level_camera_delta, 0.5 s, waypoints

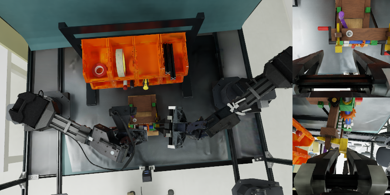R 48 791 64, -71 69 10, -3 11 -99, 13. L -75 775 51, -1 93 38, 100 -2 7, 55. Camera 1043, 0 98 22, 100 0 0

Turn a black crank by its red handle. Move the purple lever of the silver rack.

R500498501499500500515 L500497502499500499499
